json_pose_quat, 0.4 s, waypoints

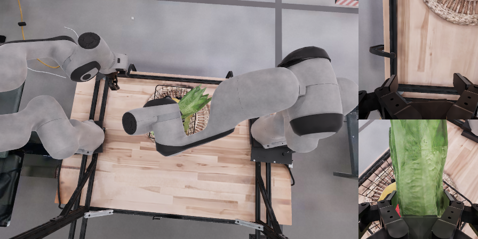R 65 1 237, 28 -45 -85, -85 -52 0, 68. L 261 285 183, 0 0 -100, -100 2 0, 85. Camera -143 2 1130, 20 -1 -98, -4 -100 0
{"right": {"position": [0.065, 0.001, 0.237], "rotation": [0.135, 0.839, -0.469, 0.240], "gripper": 0.068}, "left": {"position": [0.261, 0.285, 0.183], "rotation": [0.003, 0.699, -0.715, 0.000], "gripper": 0.085}}

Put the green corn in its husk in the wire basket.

{"right": {"position": [0.065, 0.003, 0.189], "rotation": [0.165, 0.802, -0.512, 0.261], "gripper": 0.029}, "left": {"position": [0.260, 0.285, 0.182], "rotation": [0.002, 0.700, -0.714, -0.001]}}
